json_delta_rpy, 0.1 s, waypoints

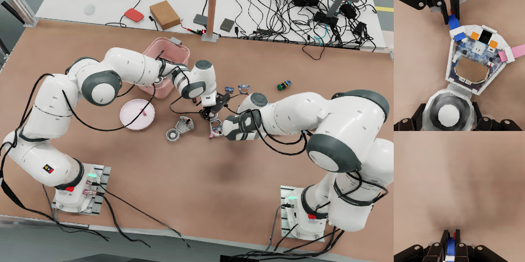R 330 -173 26, 6 15 -99, -96 27 -1, 13. L 412 -65 16, -14 -19 -97, -81 59 0, 66. Camera -184 -28 1122, 41 3 -91, 10 -99 2

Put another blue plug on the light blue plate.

{"right": {"position": {"x": -13.9, "y": -39.7, "z": 0.0}, "rotation": {"roll": 0.2, "pitch": 0.7, "yaw": 0.7}, "grip": 0.00}, "left": {"position": {"x": -0.9, "y": 2.5, "z": 0.1}, "rotation": {"roll": 0.1, "pitch": 0.0, "yaw": 0.2}, "grip": 0.30}}
